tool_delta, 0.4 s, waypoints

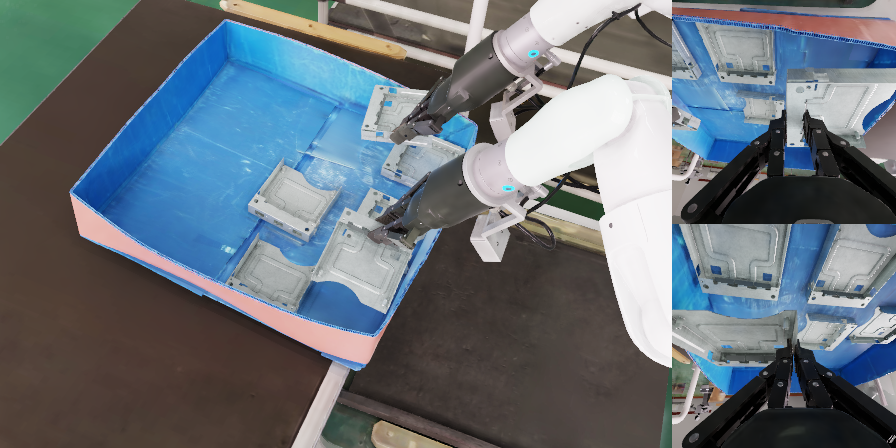R 100 856 849, -59 80 11, -24 -4 -97, 2. L 63 844 651, -48 82 30, -39 10 -91, 19. Camera 1239, 0 79 62, 100 0 0

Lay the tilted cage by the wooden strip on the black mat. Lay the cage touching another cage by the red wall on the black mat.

R579504416505517505498 L563517443493512459481
